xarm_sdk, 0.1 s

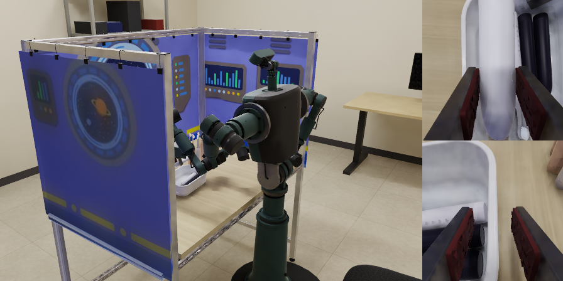R 409 4 62, 76 15 -64, 8 -99 -14, 26. L 456 127 126, 3 -43 -90, -100 -8 0, 23. Camera -716 1440 885, 56 -76 -34, -81 -59 0
right.set_servo_cartesian([408.6, 3.7, 62.3, -168.0, -49.4, -4.4])
right.set_gripper_position(255)
left.set_servo_cartesian([455.7, 127.1, 126.1, 179.7, -25.8, -85.2])
left.set_gripper_position(232)

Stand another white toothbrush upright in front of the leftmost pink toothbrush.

right.set_servo_cartesian([407.9, 3.5, 64.7, -168.0, -49.4, -4.4])
right.set_gripper_position(252)
left.set_servo_cartesian([455.7, 127.0, 128.8, 179.9, -26.0, -85.1])
left.set_gripper_position(0)
